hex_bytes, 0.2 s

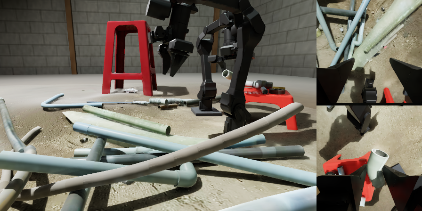R 315 54 855, 1 99 -16, -83 10 54, 31. L 33 30 625, -21 98 -4, -22 0 98, 85. Camera 284, 0 22 98, 100 0 0

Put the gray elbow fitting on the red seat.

63C61383180C768765FFF800800800800800800013
